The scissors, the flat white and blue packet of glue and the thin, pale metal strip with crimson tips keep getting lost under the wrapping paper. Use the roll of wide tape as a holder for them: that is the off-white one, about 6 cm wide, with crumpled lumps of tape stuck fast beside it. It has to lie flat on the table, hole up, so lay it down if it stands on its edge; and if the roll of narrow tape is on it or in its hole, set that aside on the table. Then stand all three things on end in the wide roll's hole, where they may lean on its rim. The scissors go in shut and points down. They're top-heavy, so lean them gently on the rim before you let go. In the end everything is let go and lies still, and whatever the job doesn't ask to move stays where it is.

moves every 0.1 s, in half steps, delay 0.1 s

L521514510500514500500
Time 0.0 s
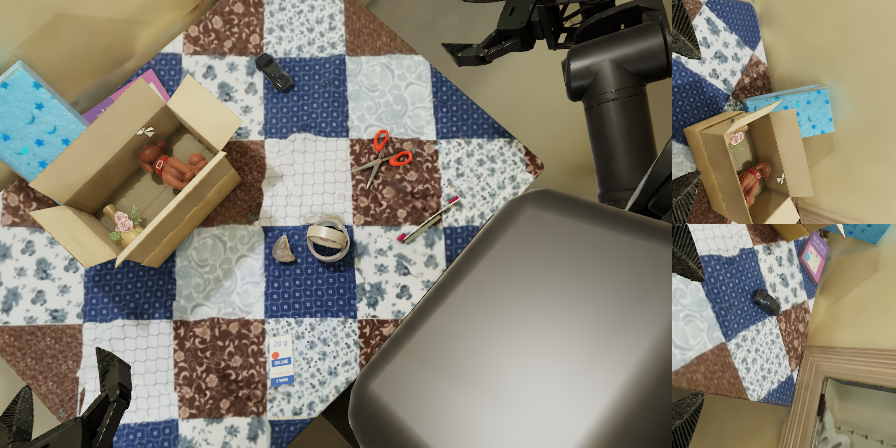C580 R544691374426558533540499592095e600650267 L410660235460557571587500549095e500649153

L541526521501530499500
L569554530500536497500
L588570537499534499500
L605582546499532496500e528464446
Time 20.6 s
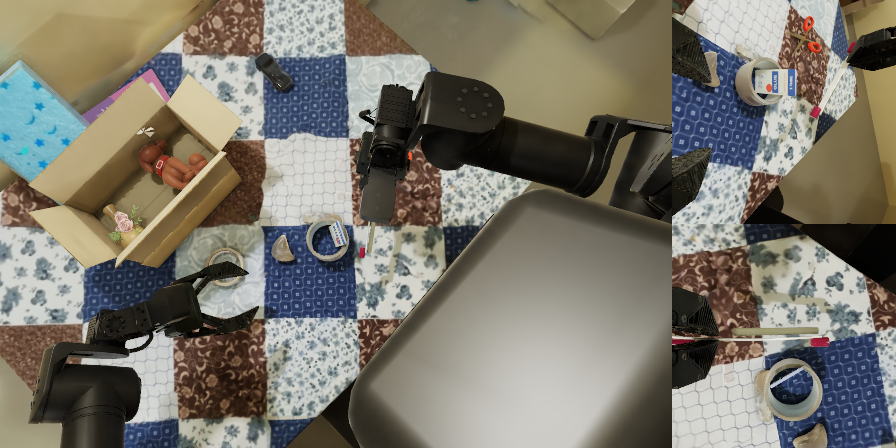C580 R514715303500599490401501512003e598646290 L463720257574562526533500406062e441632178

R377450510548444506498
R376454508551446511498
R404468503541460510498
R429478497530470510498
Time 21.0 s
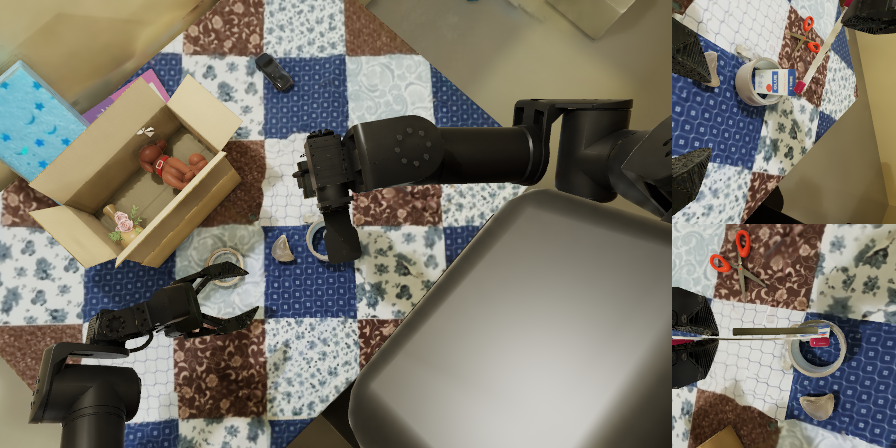C580 R492707304494597523403500476003e581647298 L463720257574562526533500406062e441632178

R465490501517484506498
R489496500504496501498
hold
hold
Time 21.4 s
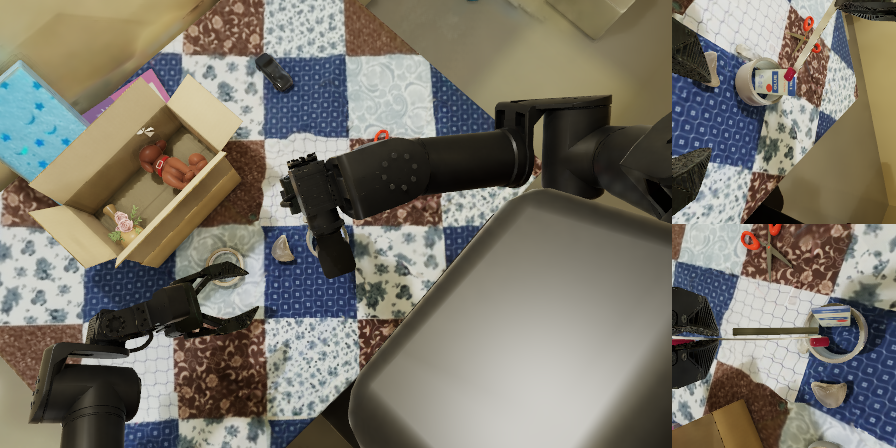C580 R485705304489594532406500466003e577647298 L463720257574562526533500406062e441632178

R499498501
R499498501
Re499496510
Re499496510
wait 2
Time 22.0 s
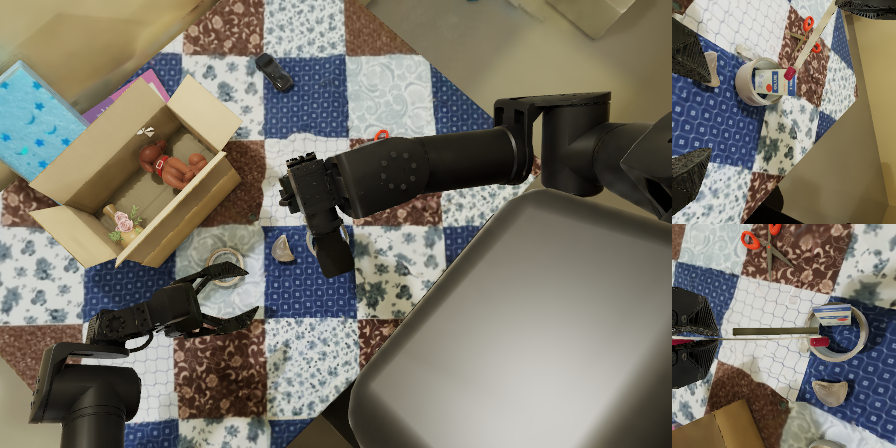C580 R485705304489594532406500467003e576647299 L463720257574562526533500406062e441632178

hold
R501516499
R501530496
R506552494500502500498
R506566492499504501498
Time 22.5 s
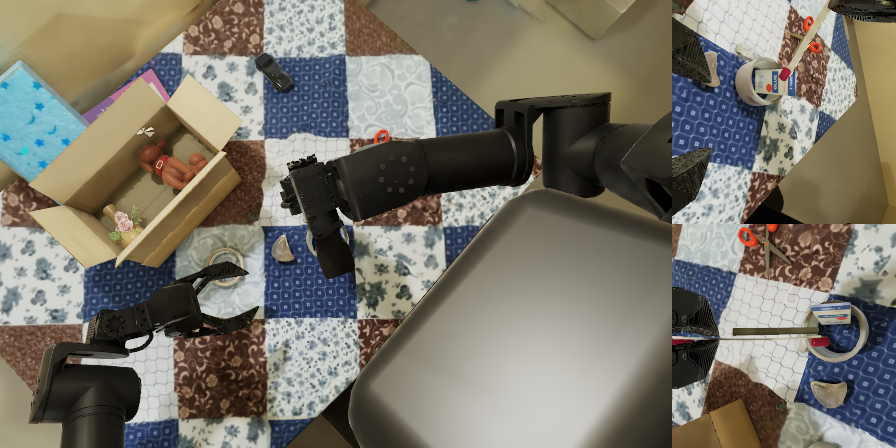C580 R485709304488594532406499467003e577647298 L463720257574562526533500406062e441632178

R510572484
R511570480
R511568477
R513568476
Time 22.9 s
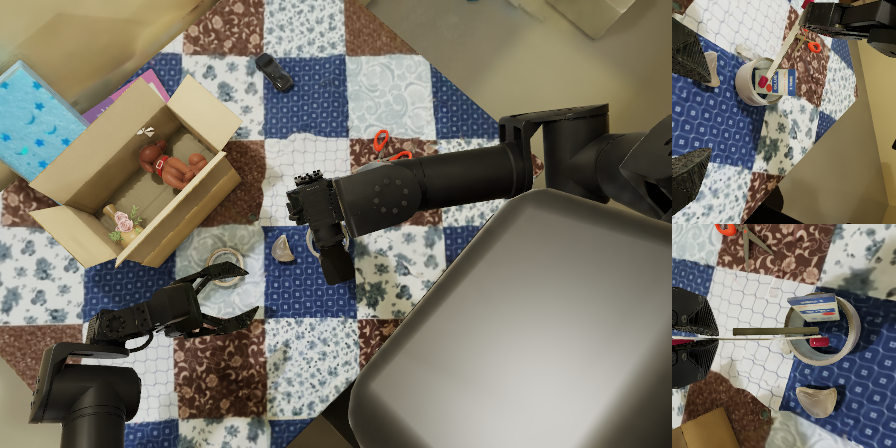C580 R486722302487594532405498468003e578649295 L463720257574562526533500406062e441632178

R509548480
R506530486
R501518493
R503518492
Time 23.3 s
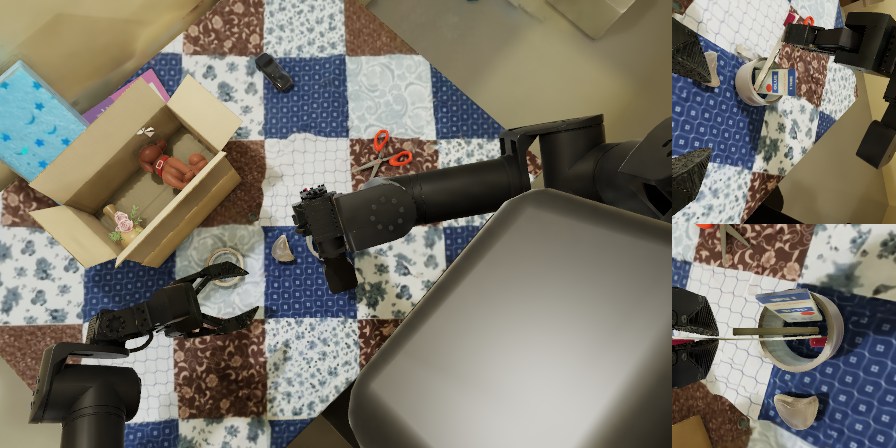C580 R487731299488594532405499468003e578650292 L463720257574562526533500406062e441632178

R501512493500500500522
R501506496499500501522
R499502499499500501518
R501500501500500500508
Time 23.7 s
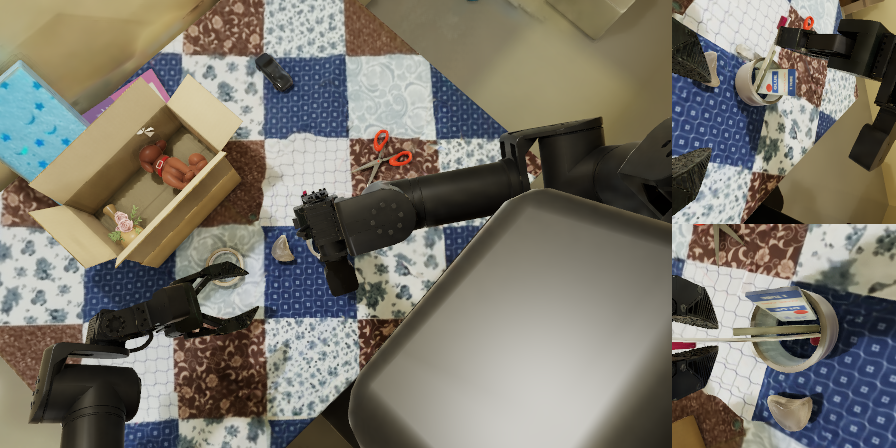C580 R487732298487594531405498468020e578650291 L463720257574562526533500406062e441632178

hold
hold
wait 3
R503482494
R504464490
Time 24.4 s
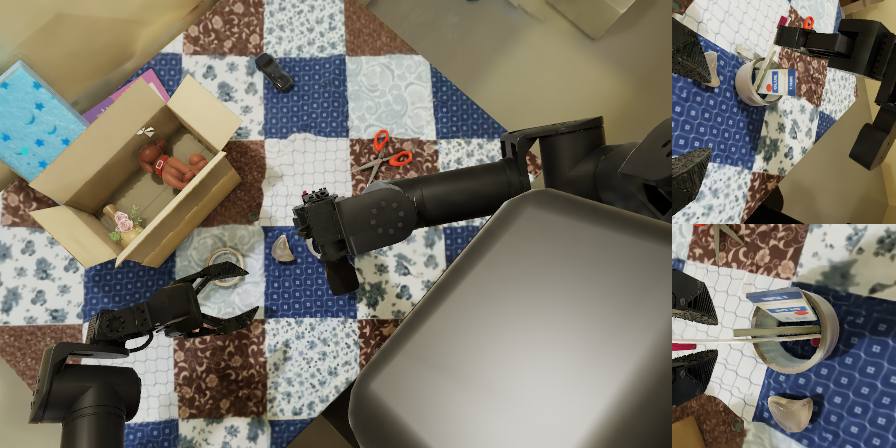C580 R488732298488594531405498468025e578650292 L463720257574562526533500406062e441632178

R507440484501502499500
R513424484
R538454521497526500505
R569496564494550500505
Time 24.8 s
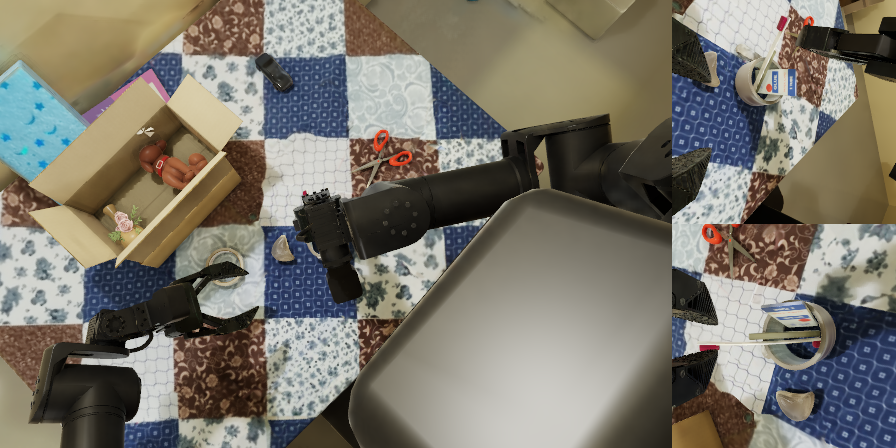C580 R490720297490594532404499472025e581650292 L463720257574562526533500406062e441632178

R589528584489560497526
R589538581483558497524
R587544582479558501539
R585550582476558504528
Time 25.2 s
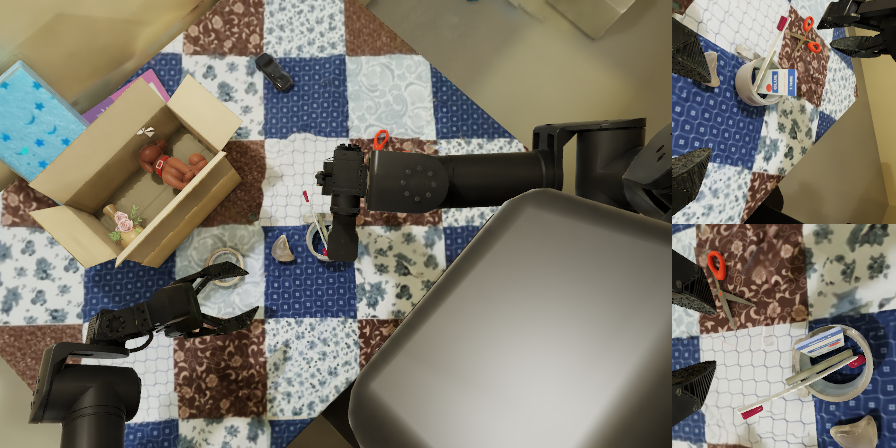C580 R505724312501597524401499511050e589649291 L463720257574562526533500406062e441632178

R586556581472556506539
R583558581469554508527
R582562582469552514520
R579566579469552520509
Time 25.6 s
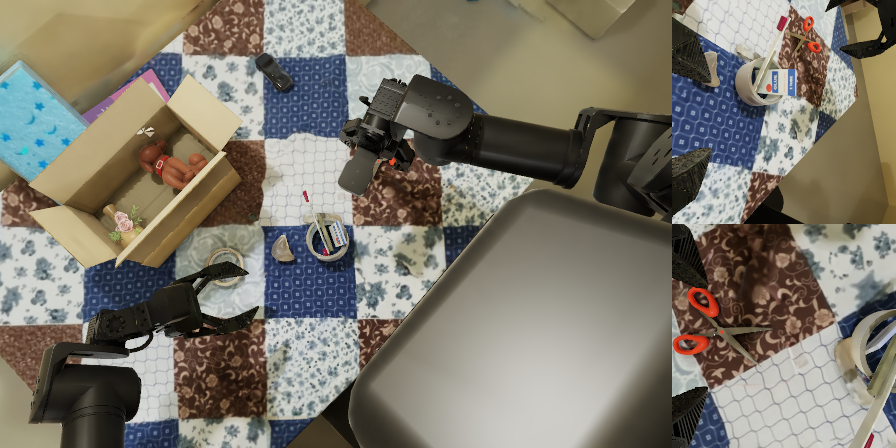C580 R520735327499600501413499548089e596646293 L463720257574562526533500406062e441632178

R568556562474542517500
R554544548482530513500
R527524524490516507500
R513508513497506500500
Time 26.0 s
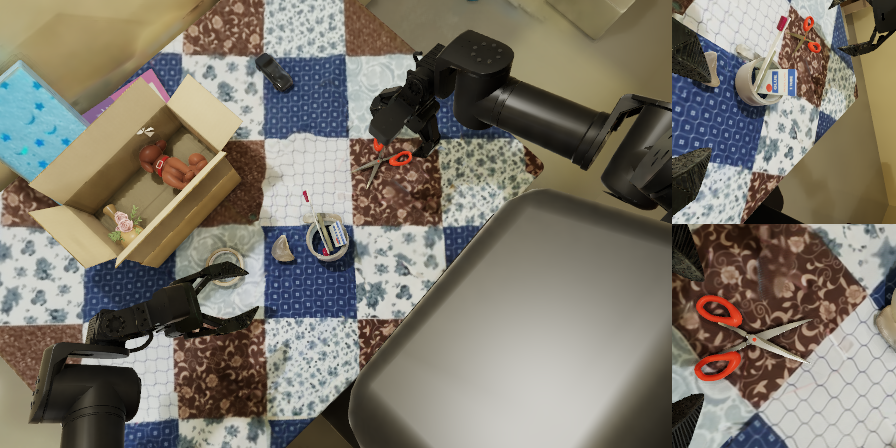C580 R531745337486598486428500569095e599644295 L463720257574562526533500406062e441632178

hold
hold
hold
hold
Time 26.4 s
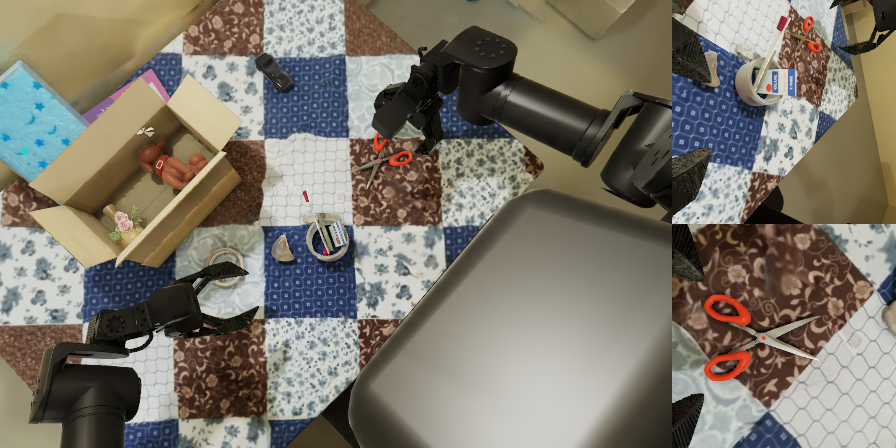C580 R531746339486598486429500570095e598644296 L463720257574562526533500406062e441632178

R496518496
R494534494
R492556491
R486568491
R489554491
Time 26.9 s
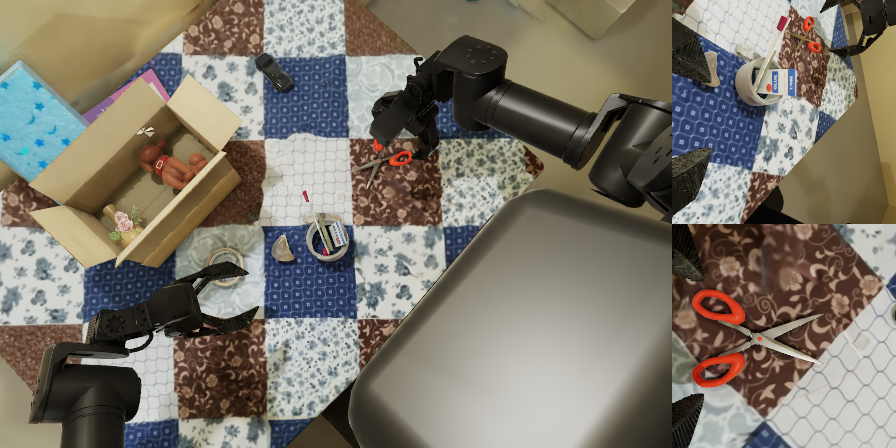C580 R530754337486598486429500570095e594645296 L463720257574562526533500406062e441632178

R490534496
R496508501500502500488
R503492500500502500488
R504486501500500500478
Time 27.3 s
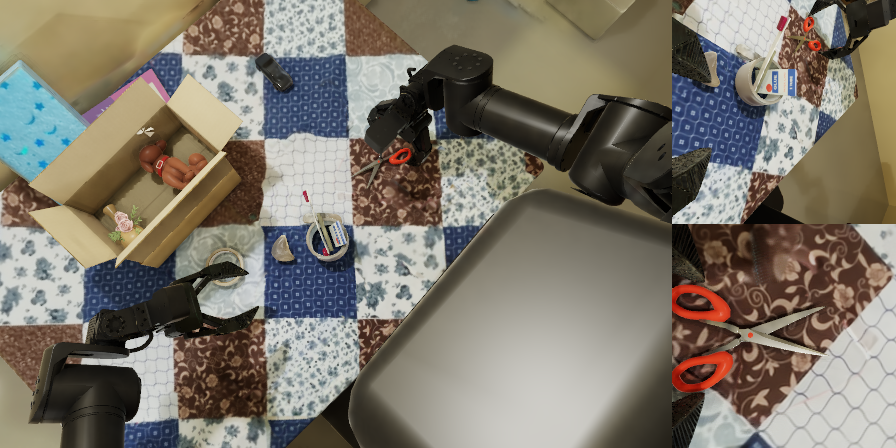C580 R529759336485598485429500570091e589646297 L463720257574562526533500406062e441632178

R507486504501500499483
R506486506501500499478
R506488506500500500485
R506494506500502500475
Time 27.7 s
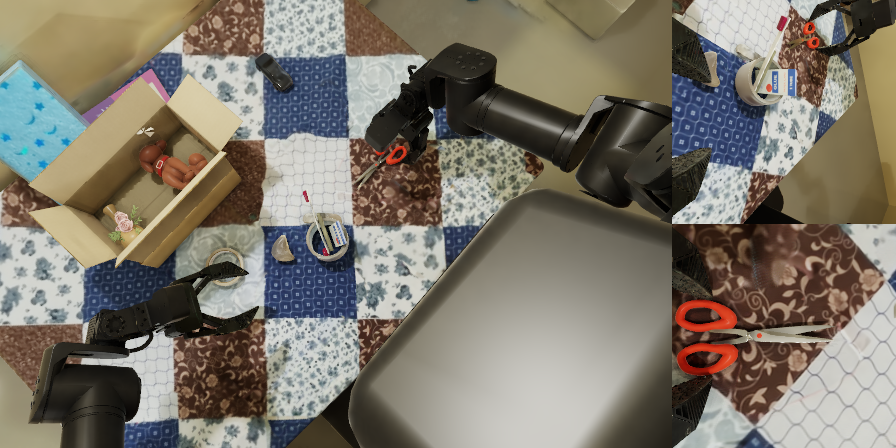C580 R529757336486598485429500570067e591646296 L463720257574562526533500406062e441632178

R504498504500502500481
R504500501501500499486
R503500503501500499486
R501500501500500500486
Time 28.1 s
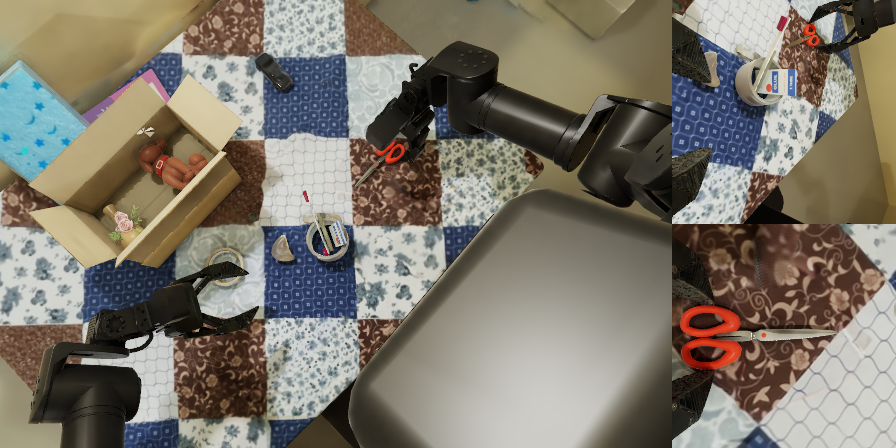C580 R529756337486598485429500570061e592646296 L463720257574562526533500406062e441632178

hold
R501480501
R501462501
R496446490504482499490
R492440477507462496490
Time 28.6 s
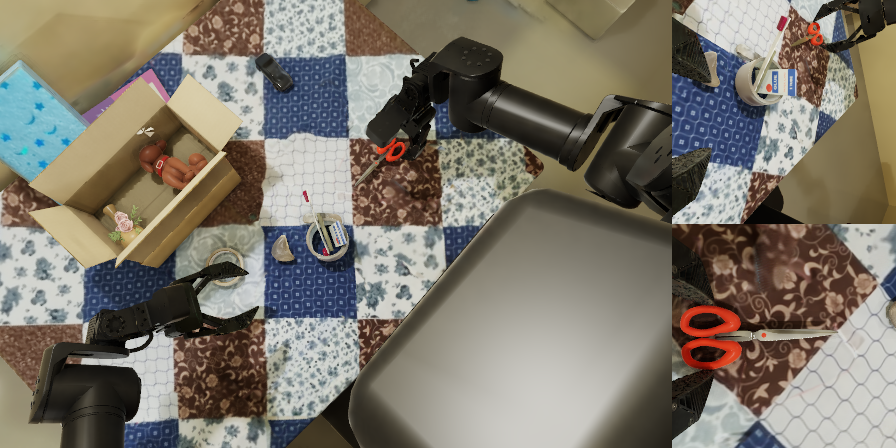C580 R529751336487598485427500569061e594645296 L463720257574562526533500406062e441632178

R486446463511440494490
R482454456514426494490
R480460452516422496490
R477458458517422497490
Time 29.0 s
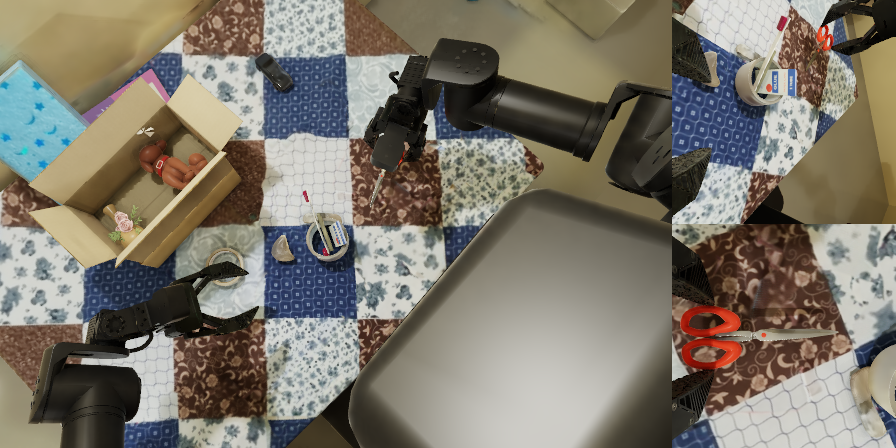C580 R526741328496599489405500532061e599642300 L463720257574562526533500406062e441632178

R479460456518422499490
R476460456518422501490
R476462456516422504490
R475462458514422506490
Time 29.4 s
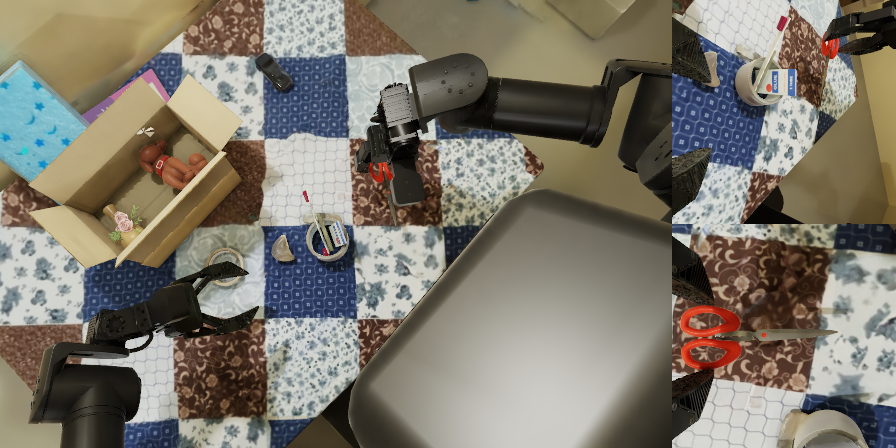C580 R522733318499600500403499476061e600638305 L463720257574562526533500406062e441632178

R476462459516422507490
R473462456516422510490
R475464455513422513490
R475466455510422513490
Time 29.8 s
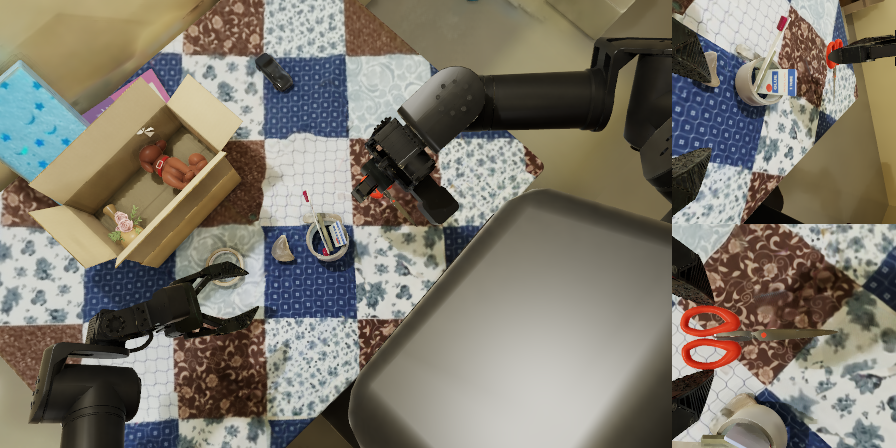C580 R518726309491599508431499428061e599634311 L463720257574562526533500406062e441632178

R476466456508422514490
R473466456507422516490
R475468458506424517490
R475468455503424517490e490474530
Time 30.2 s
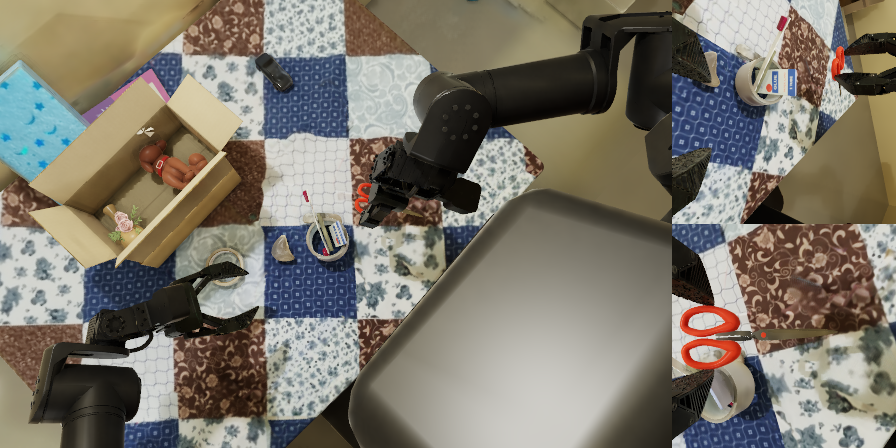C580 R513721299476597503481499402061e597630317 L463720257574562526533500406062e441632178

R477468455501422516490
R476468453500422517490
R479470456497422517490
R482472456494422514490
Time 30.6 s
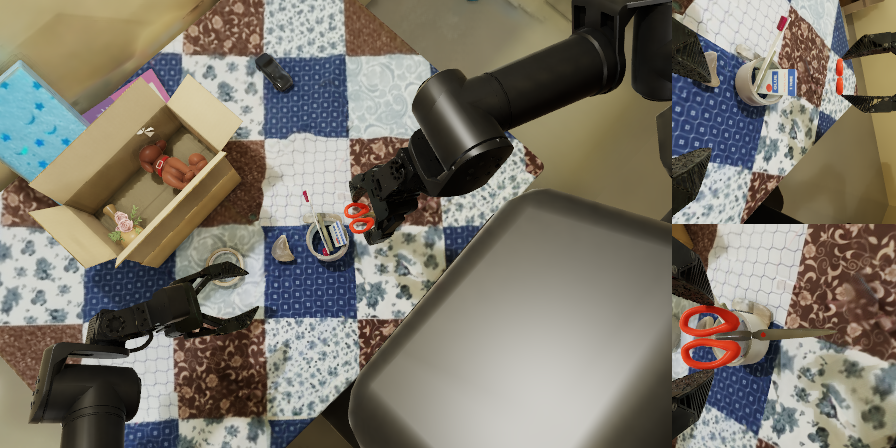C580 R508715288467593485537498407061e595623324 L463720257574562526533500406062e441632178

R480476460496424513490
R477478460493424513490
R480480460490424510490
R479482465490424510490
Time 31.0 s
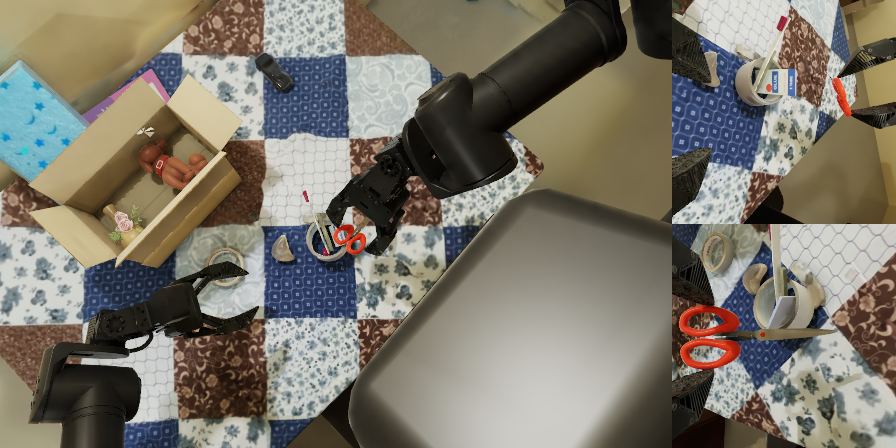C580 R505710277474588461581498441060e588614331 L463720257574562526533500406062e441632178

R475482460489424508490
R475484460489424506490e395484514
R472486457486424503490e373486505
R472486463489422500490
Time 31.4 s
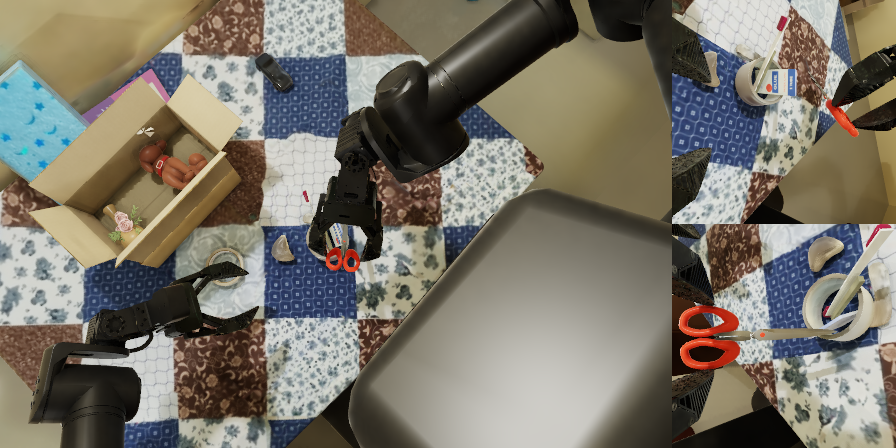C580 R502707267497582443600499493060e573612334 L463720257574562526533500406062e441632178

R473490470492438500490
R476494473493454501490
R489500486497478500490e445492487
R492500494500494500490e472486497
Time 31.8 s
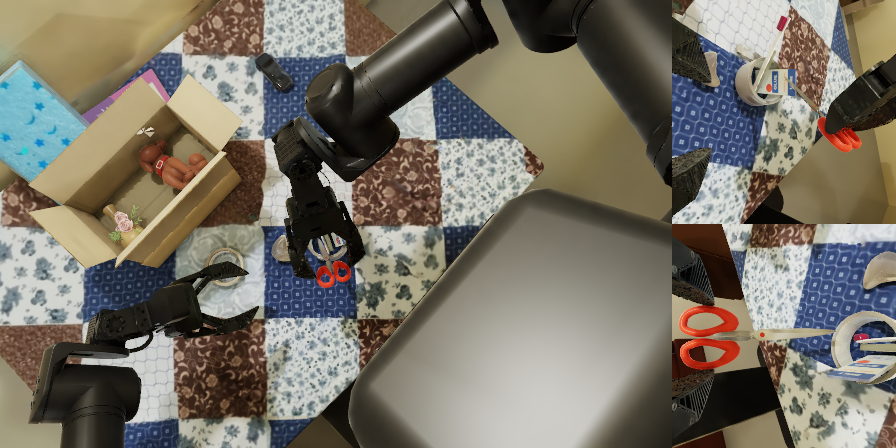C580 R498705261520578441595500532060e554613331 L463720257574562526533500406062e441632178

hold
hold
hold
hold
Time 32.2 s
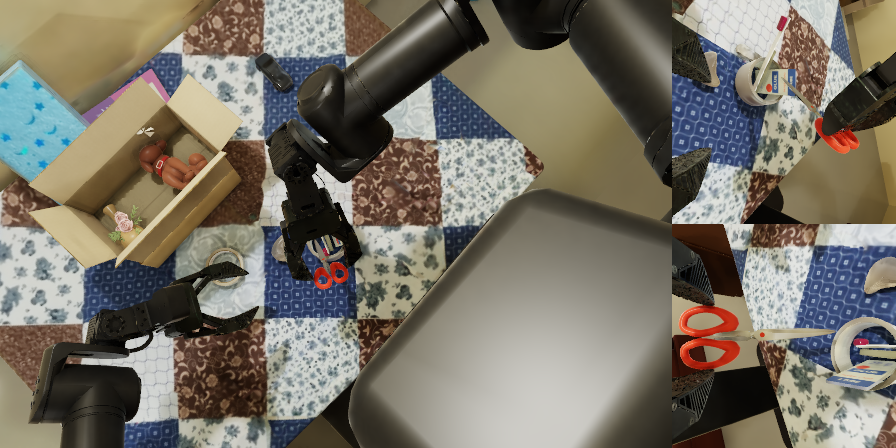C580 R497705261521578441594500533060e551611330 L463720257574562526533500406062e441632178

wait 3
R501516501
R500532503501502499490
R500554503501504496490
R500566503500504494490e465516476
R500574508501504496490e459516473
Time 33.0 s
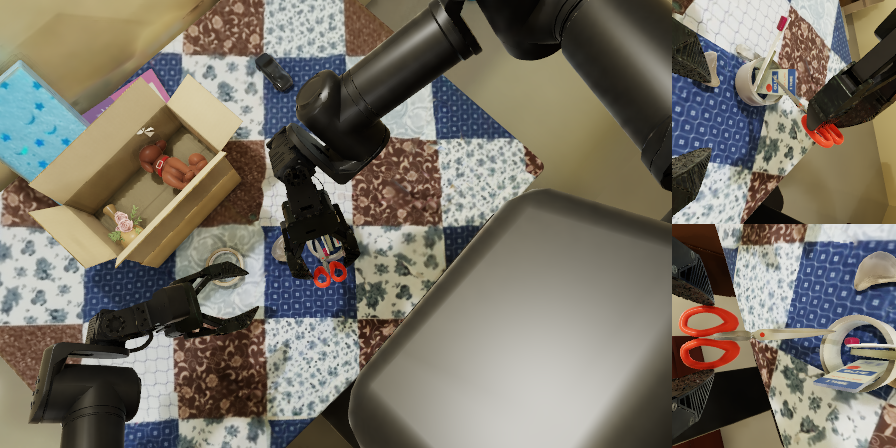C580 R497712262521578441595498532060e549614328 L463720257574562526533500406062e441632178

R499572518
R493568521
R496570518
R497554514e469526460
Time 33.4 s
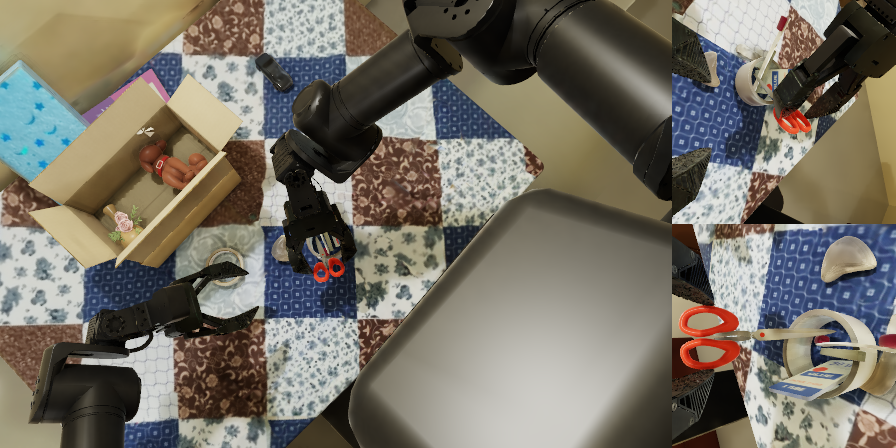C580 R496725266521578441595497531060e542619322 L463720257574562526533500406062e441632178

R500538506e473514470
R499524507
R497520506
R501512501500500497517
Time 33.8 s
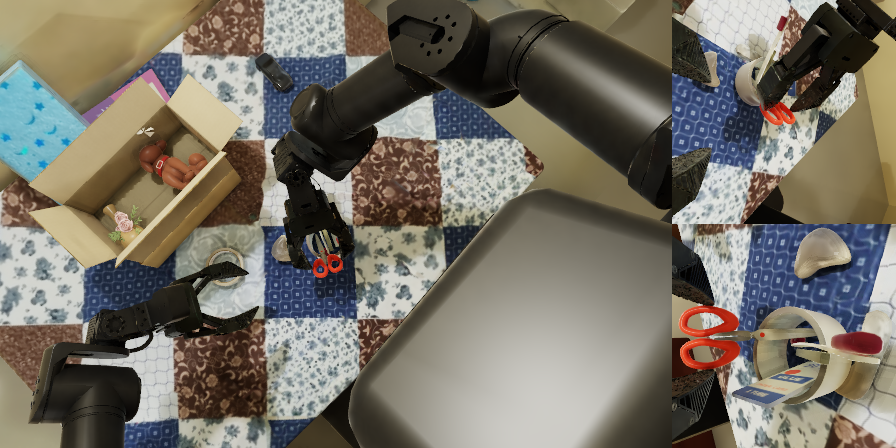C580 R495732268521578442595497531060e538622316 L463720257574562526533500406062e441632178

R503508500500500497517
R500502497500500500514
R500502497500500500506
hold
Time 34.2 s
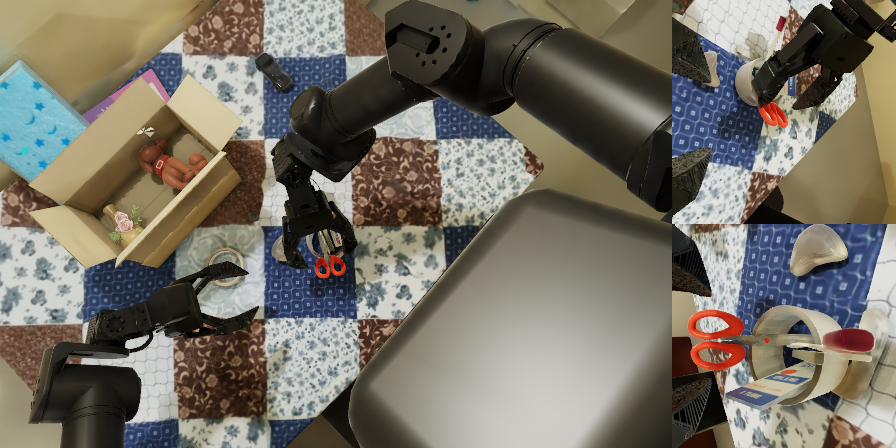C580 R495733268522578442595496531075e538624315 L463720257574562526533500406062e441632178

hold
hold
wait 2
R496480507499500501500
R493462518499500504500
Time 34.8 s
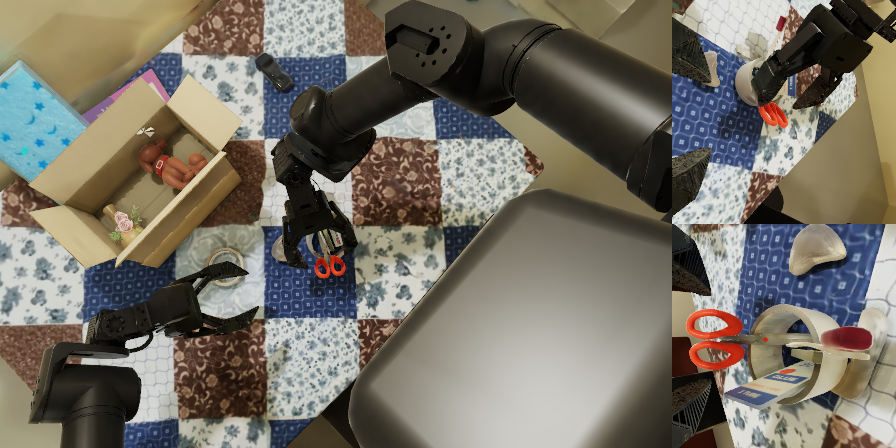C580 R495733268523578442595496531076e538623316 L463720257574562526533500406062e441632178

R486440545500502506500
R483424562501502507500
R495444600507502507500
R511470630513502507500
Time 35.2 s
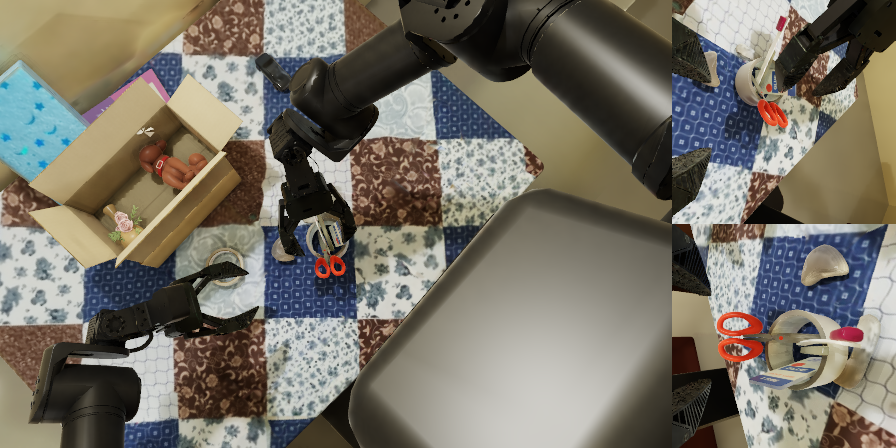C580 R494722276520578441595500532076e541615323 L463720257574562526533500406062e441632178

R524488643517504506500e523454537
R525488641518504504500e515456530
R525486644518502504500
R522486644517502506500
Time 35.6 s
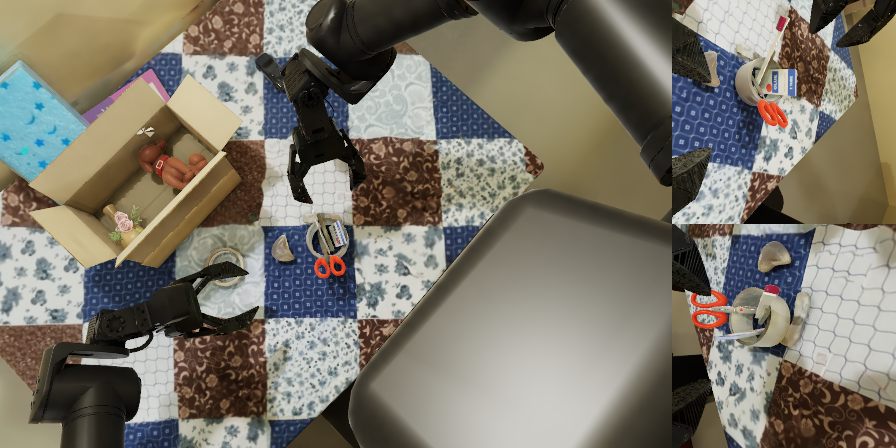C580 R498718301516585449595500531076e546608330 L463720257574562526533500406062e441632178

R519490616514502503500
R515492586510502501500
R508496542
R503500517e493490501
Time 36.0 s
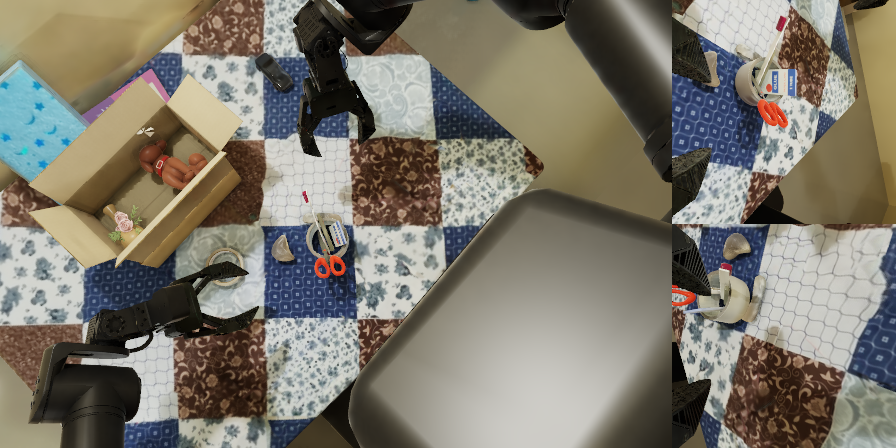C580 R502716321514589456595500531076e547606332 L463720257574562526533500406062e441632178

Re493490501
R500498506
R499498504
hold
